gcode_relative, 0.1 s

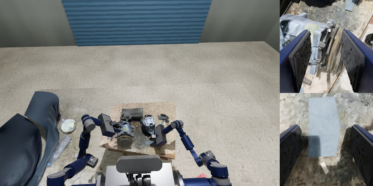R 428 -120 17, -1 50 -87, 100 1 0, 47. L 441 142 238, 20 -54 -82, -94 -34 0, 30. Camera -119 6 1230, 68 -3 -73, -5 -100 0

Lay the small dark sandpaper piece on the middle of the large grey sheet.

T1 G91 G1 X0.0 Y0.0 Z0.0 A0.0 B0.0 C0.0 S3.9
T2 G91 G1 X0.0 Y0.0 Z0.0 A0.0 B0.0 C0.0 S30.3
